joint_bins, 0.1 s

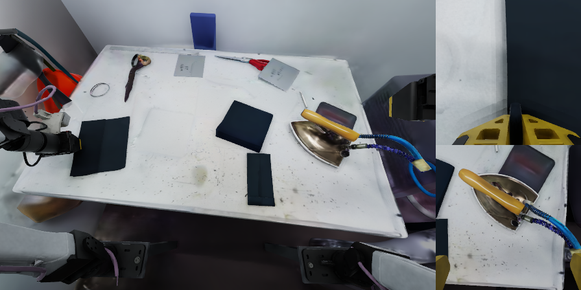R joints -13 77 97 -84 -5 -10, 273 -355 299, 44 -1 -90, -2 -100 1, 94. L joints 36 101 58 -26 9 23, 319 508 29, 38 8 -92, 19 -98 0, 8. Camera 63 12 552, 46 2 -89, 2 -100 -1

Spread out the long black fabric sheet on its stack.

128 128 128 128 128 128 255 127 127 128 126 126 126 54
